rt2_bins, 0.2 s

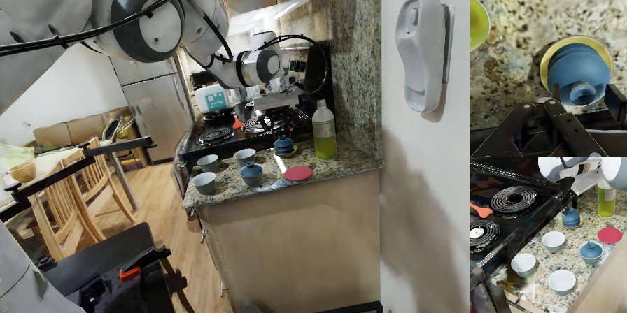R 727 314 76, 7 8 -99, -76 65 0, 50. Camera 229 -386 393, 36 85 -38, 85 -47 -23

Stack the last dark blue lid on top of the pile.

0 127 128 133 128 128 128 111
